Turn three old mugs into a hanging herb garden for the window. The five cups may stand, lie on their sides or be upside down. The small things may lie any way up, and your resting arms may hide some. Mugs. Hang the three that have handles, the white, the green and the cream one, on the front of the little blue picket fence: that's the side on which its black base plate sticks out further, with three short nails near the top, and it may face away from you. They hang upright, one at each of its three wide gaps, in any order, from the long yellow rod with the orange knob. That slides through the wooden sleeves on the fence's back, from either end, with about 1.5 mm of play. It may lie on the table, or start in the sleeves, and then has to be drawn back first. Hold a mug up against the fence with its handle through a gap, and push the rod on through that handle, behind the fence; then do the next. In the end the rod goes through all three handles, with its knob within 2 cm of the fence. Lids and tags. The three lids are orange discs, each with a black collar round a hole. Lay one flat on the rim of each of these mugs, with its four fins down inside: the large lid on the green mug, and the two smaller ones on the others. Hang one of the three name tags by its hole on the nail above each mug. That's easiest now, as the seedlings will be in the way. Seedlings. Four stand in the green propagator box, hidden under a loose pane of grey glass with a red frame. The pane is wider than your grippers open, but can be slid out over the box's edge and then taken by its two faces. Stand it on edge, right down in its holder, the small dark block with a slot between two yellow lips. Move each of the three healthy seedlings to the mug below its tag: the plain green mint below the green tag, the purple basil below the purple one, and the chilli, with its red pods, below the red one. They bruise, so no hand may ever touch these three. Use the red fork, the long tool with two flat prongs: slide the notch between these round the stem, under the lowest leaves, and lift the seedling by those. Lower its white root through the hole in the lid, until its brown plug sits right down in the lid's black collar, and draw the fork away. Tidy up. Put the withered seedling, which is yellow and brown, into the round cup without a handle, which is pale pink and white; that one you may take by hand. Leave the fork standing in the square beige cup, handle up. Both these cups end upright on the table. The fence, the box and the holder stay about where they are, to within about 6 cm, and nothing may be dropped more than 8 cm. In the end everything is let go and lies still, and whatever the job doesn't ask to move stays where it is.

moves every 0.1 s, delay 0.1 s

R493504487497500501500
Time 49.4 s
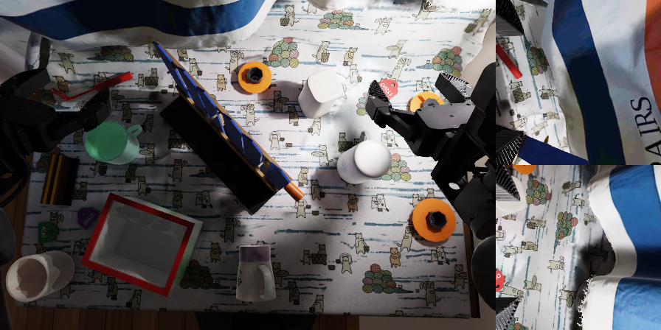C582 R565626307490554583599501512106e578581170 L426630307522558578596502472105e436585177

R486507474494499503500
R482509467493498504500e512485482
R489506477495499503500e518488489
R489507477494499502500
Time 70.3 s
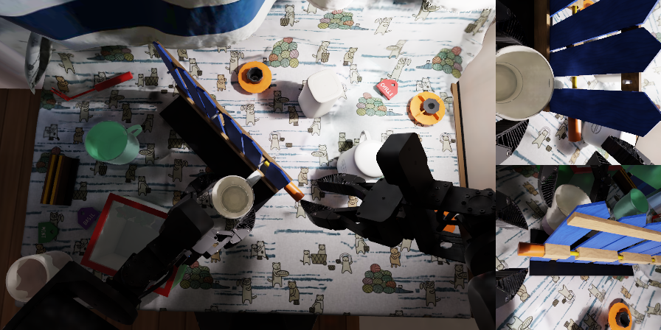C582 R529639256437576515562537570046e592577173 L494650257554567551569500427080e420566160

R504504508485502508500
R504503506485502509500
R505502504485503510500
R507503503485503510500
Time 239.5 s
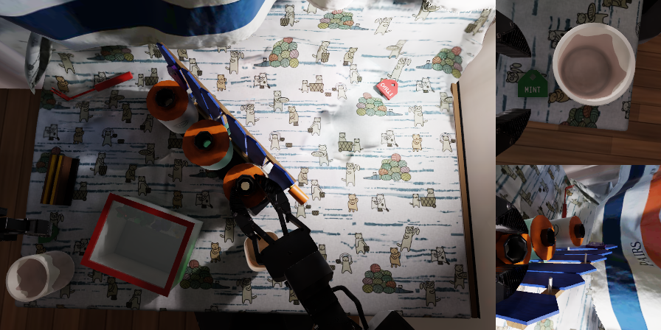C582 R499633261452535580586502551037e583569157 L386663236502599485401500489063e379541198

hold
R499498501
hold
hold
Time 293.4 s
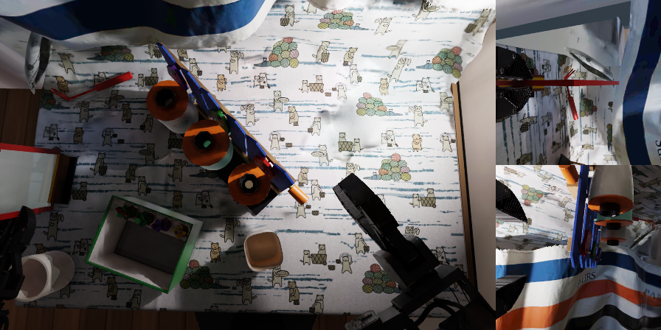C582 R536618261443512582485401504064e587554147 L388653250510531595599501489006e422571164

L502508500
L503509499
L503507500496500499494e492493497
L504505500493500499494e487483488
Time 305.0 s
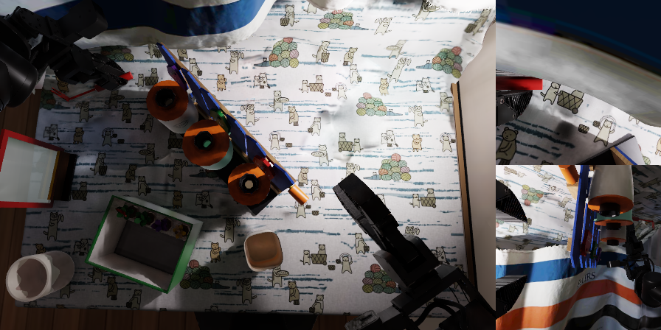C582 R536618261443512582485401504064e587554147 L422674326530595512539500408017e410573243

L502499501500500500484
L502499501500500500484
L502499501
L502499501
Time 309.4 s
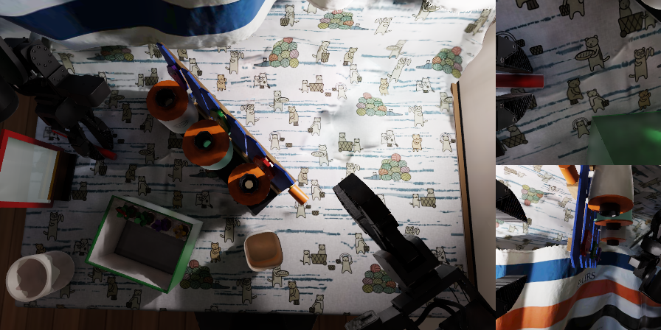C582 R536618261443512582485401504064e587554147 L415672280516585450467457416028e404569243

L501499502501500500514
L501499502501500500507
L501498501
L501496501
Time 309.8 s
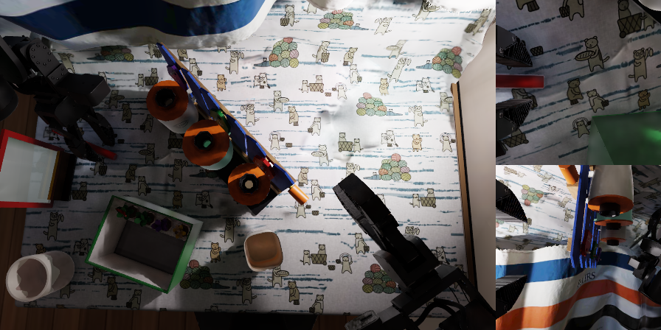C582 R536618261443512582485401504064e587554147 L415672281516586451467458416041e404569242

L500497501
L499498500
L499499500508502509500
L498500501517505518500
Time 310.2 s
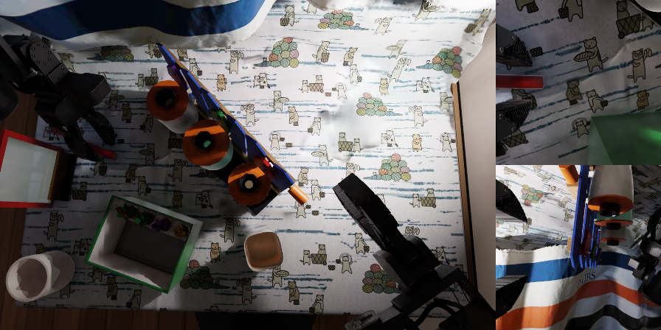C582 R536618261443512582485401504064e587554147 L414672282511589455470459414041e401568239

L503500497520508520500e473489465
L506500495519509519500e483493474
L504500494518509520500
L505501494518508520500
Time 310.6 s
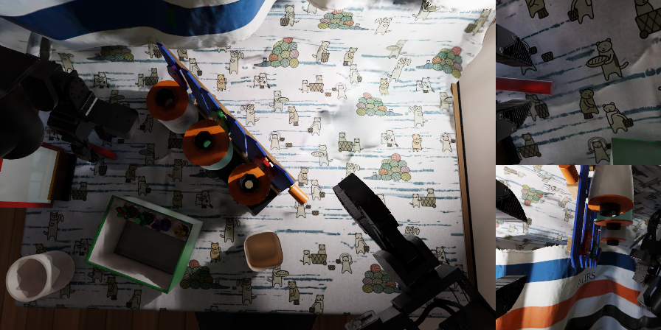C582 R536618261443512582485401504064e587554147 L413672283477596484471478407041e395567228

L505502494518507519500
L507503493518507519500
L506503492515506517500
L505504491512505514500
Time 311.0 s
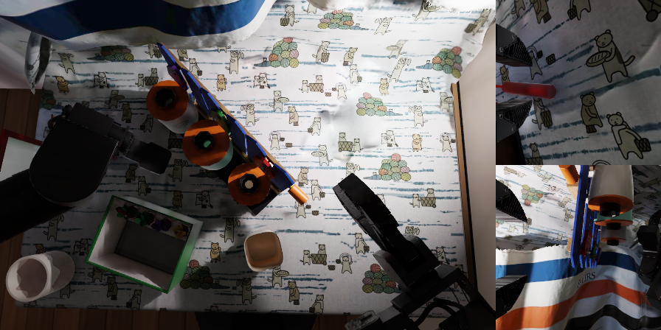C582 R536618261443512582485401504064e587554147 L414672283451586514465495406041e399572223

L500503494508503511500
L500503494505502508500
L500501497503500503500
L500501496
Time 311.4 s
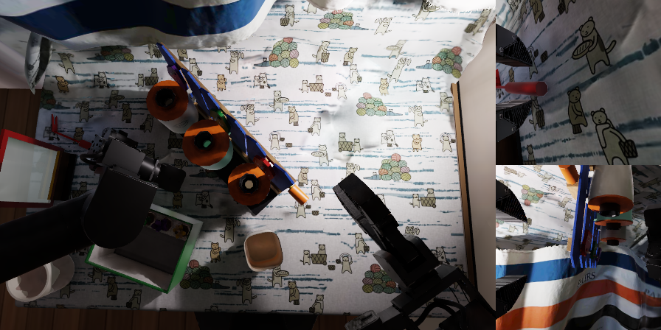C582 R536618261443512582485401504064e587554147 L414672283442578524462500408041e403577221

hold
hold
hold
L498502498
L497503497
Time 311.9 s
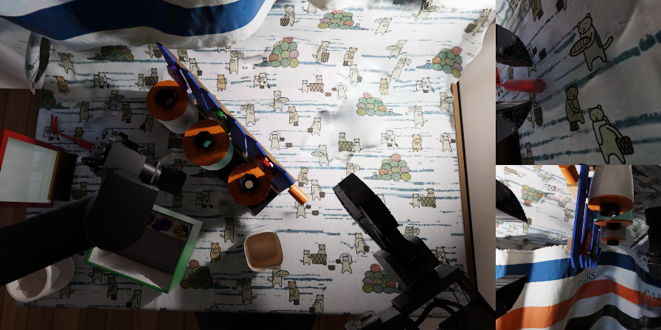C582 R536618261443512582485401504064e587554147 L414673282442578524462500407041e404577220

L497502498499500501460
L497501499499500501460
L498500500500500500469
L499500500500500500484
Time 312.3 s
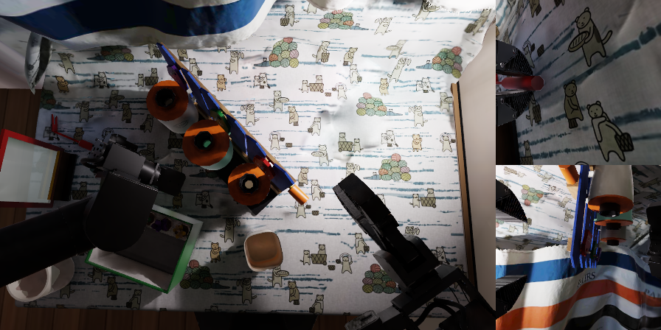C582 R536618261443512582485401504064e587554147 L413673281442578523462499407017e404577220

L499500500500500500484
L500500500500500500484
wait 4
L500495500
L500491500
L500484500
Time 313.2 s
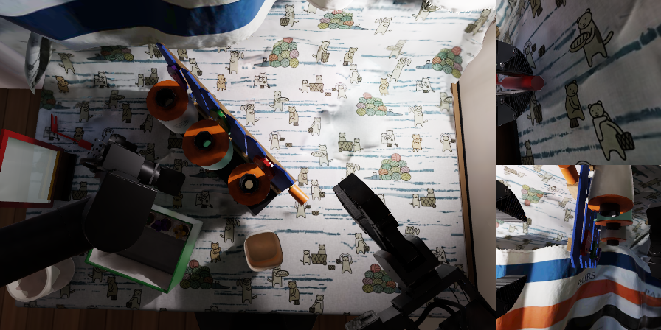C582 R536618261443512582485401504064e587554147 L413672281442578523462499407017e402576220

L500479501
L508477505503496491490
L516476508506493482490
L520474510508490478490
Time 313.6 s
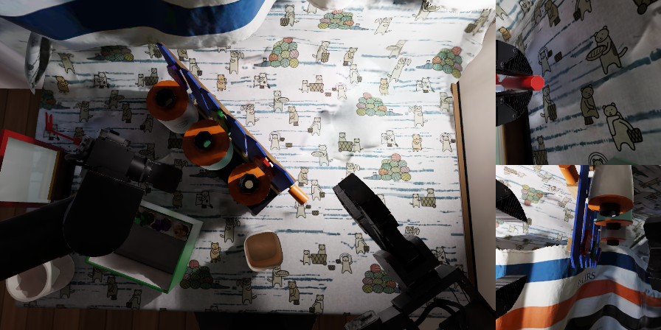C582 R536618261443512582485401504064e587554147 L416663283451584523468507406017e397572219

L521474508508488477490
L522473504507487476490
L521473499506487476490
L519473492504487476490
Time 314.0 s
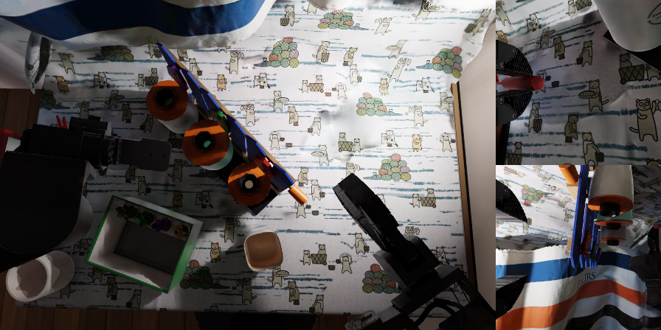C582 R536618261443512582485401504064e587554147 L424655284474593525488523403017e391565215

L518472487502487476490
L517469485503488476490
L516466485504489476490
L514466474503499480490
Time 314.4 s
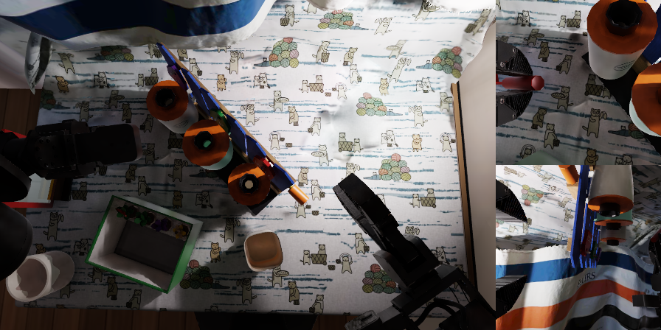C582 R536618261443512582485401504064e587554147 L433644278505596527515526405017e384554203

L512466464503508483490e498454431
L511464458506515484490e511453419
L507462458509519485490e521453420
L499465456511518486490e529455429
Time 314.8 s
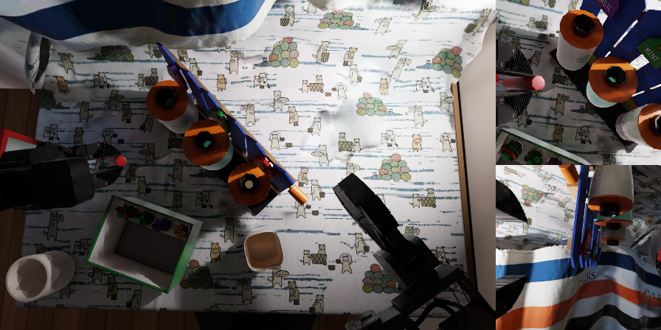C582 R536618261443512582485401504064e587554147 L442629266536588532507531405017e385538177

L493479468507510492490e522470456
L493480465508508491490e522472465
L502473460510516489490
L502474453509521491490
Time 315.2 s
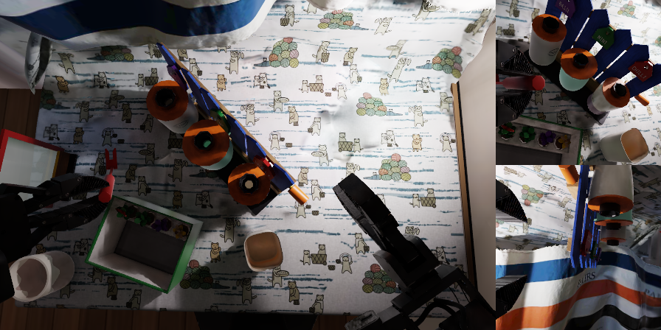C582 R536618261443512582485401504064e587554147 L444618251557575534495544411017e392526161

L501481451507520491490
L499489448505517490490
L498497446499513489490
L500501445495511489490
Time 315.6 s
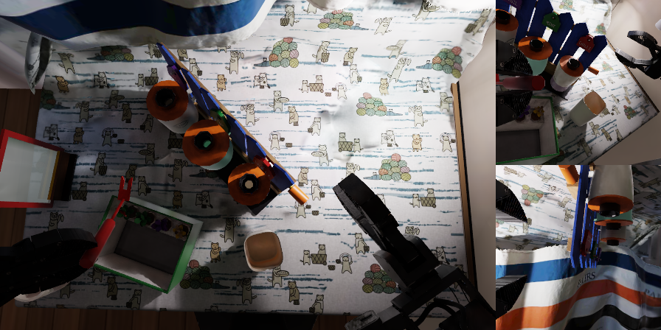C582 R536618261443512582485401504064e587554147 L445611233573564524480553418017e393520160

L501507451493511492490
L500510458492511494490
L501508471494509496490
L501506480496506498490
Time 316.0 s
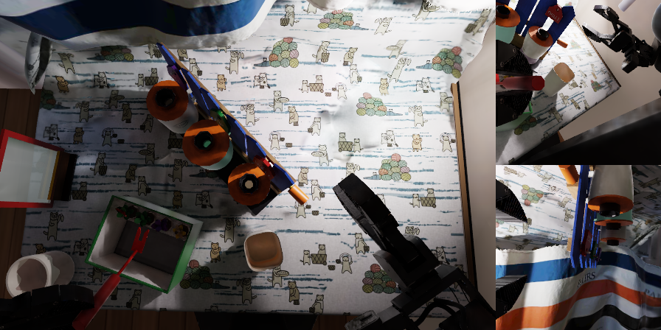C582 R536618261443512582485401504064e587554147 L446613214582557506473548417017e390521164

L501503491498503499490
L500501497
hold
hold
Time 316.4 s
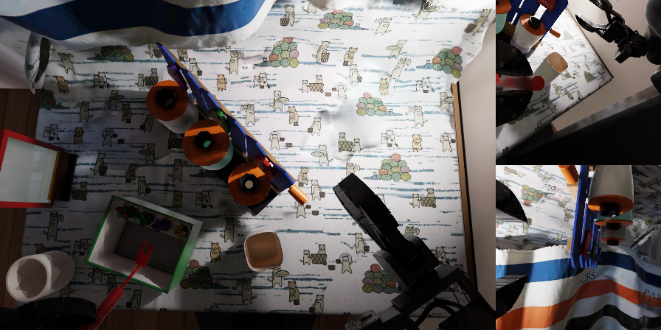C582 R536618261443512582485401504064e587554147 L446614211583556501470546416017e388523166

hold
L500510501
L499520501
L499525502
L500525502
L500525502
